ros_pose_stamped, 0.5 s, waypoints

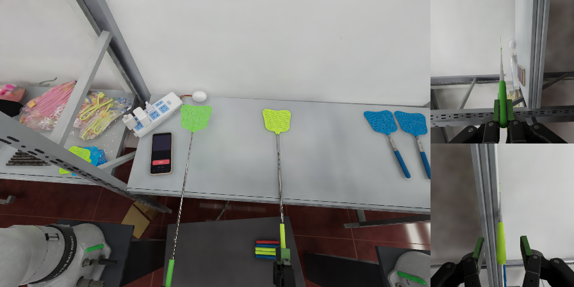R 43 -111 6, 100 -1 2, -2 1 100, 55. L -64 191 96, 100 1 0, 0 0 -100, 12. Camera 62 65 659, 43 6 -90, 8 -100 -3
right_pose: {position: {x: 0.0428, y: -0.1112, z: 0.0060}, orientation: {x: 0.497, y: 0.493, z: 0.500, w: 0.510}}
right_gripper: {position: 0.0548}
left_pose: {position: {x: -0.0642, y: 0.1908, z: 0.0955}, orientation: {x: -0.501, y: 0.499, z: -0.498, w: 0.502}}
left_gripper: {position: 0.0116}

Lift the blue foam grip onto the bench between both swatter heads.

right_pose: {position: {x: 0.0417, y: -0.1122, z: 0.0079}, orientation: {x: 0.502, y: 0.496, z: 0.497, w: 0.505}}
right_gripper: {position: 0.0543}
left_pose: {position: {x: -0.0642, y: 0.1906, z: 0.0954}, orientation: {x: -0.500, y: 0.499, z: -0.498, w: 0.502}}
left_gripper: {position: 0.0000}
